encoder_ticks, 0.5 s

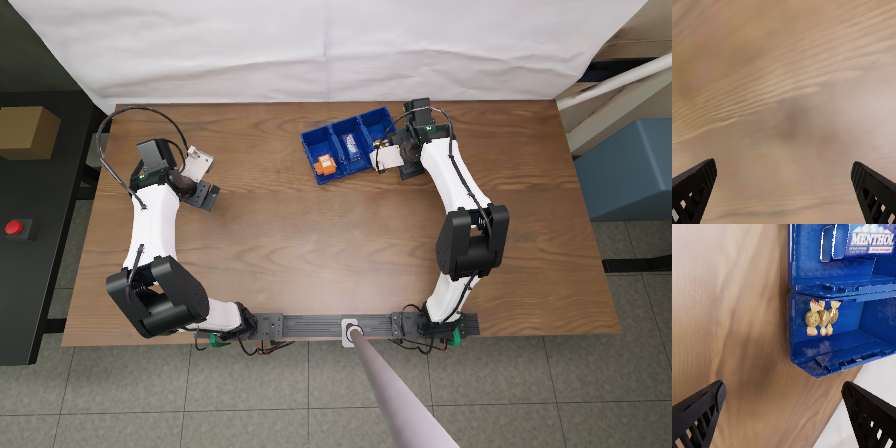R joints 7 114 95 -49 -1 -101, 464 -188 135, 36 6 -93, 88 31 36, 84. L joints 19 95 73 -44 0 45, 364 385 152, 38 15 -91, -35 -89 -29, 93. Camera 24 -4 913, 29 1 -96, -1 -100 -1
2132,3351,3125,1493,2033,899,84,2270,3126,2874,1548,2048,2556,93

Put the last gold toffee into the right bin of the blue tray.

2119,3223,2985,1533,2048,914,94,2270,3126,2874,1548,2048,2556,94
